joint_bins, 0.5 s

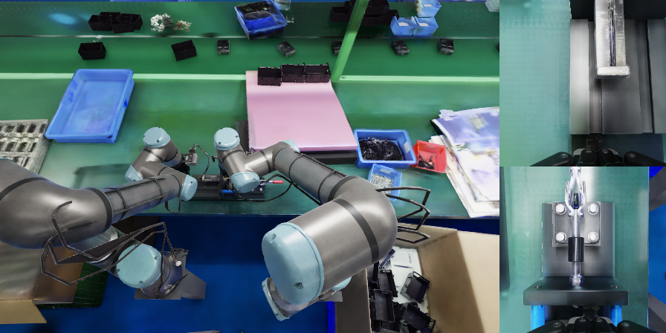R joints 116 -86 125 -129 -90 -64, 331 33 88, 0 1 -100, -100 0 0, 0. L joints 66 -89 141 -145 -97 -114, 373 221 39, 0 -14 -99, -100 0 0, 0. Camera -122 -46 1039, 49 1 -87, 1 -100 0

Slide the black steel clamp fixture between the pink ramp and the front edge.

126 126 130 128 128 126 0 127 126 127 131 128 126 1
